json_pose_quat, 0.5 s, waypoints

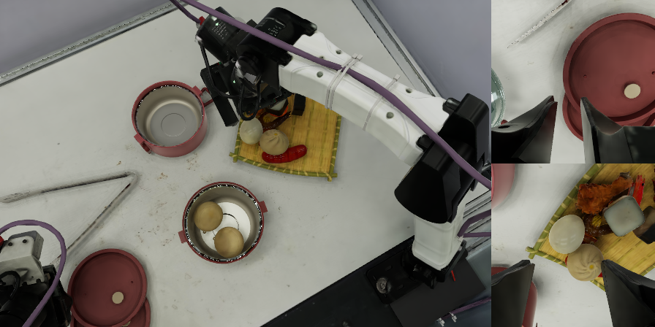R 402 -151 120, 27 -1 -96, -3 -100 0, 68. L 263 300 81, 40 -13 -90, -30 -96 1, 24. Camera 158 2 775, 23 -14 -96, -48 -88 1
{"right": {"position": [0.402, -0.151, 0.120], "rotation": [0.005, 0.991, -0.015, 0.136], "gripper": 0.068}, "left": {"position": [0.263, 0.300, 0.081], "rotation": [0.037, 0.965, -0.145, 0.215], "gripper": 0.024}}

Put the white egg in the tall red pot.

{"right": {"position": [0.398, -0.150, 0.044], "rotation": [0.003, 0.991, 0.005, 0.131], "gripper": 0.066}}
